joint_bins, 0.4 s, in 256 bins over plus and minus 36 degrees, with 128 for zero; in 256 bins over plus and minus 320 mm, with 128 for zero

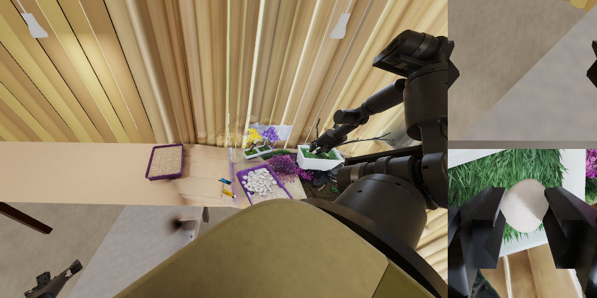R joints 38 35 -108 -80 -21 -10 19, 344 -878 168, 34 -22 -91, 81 56 17, 24. L joints -80 -90 104 -100 19 45 -21, 593 426 7, 73 4 -69, 3 -100 -2, 77. Torso joints 247. Base. Head -34 41. Camera 103 -34 795, 61 -43 -67, -58 -82 0

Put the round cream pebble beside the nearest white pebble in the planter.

106 120 148 145 124 125 127 62 128 128 128 128 128 128 128 255 128 128 128 128 128 128
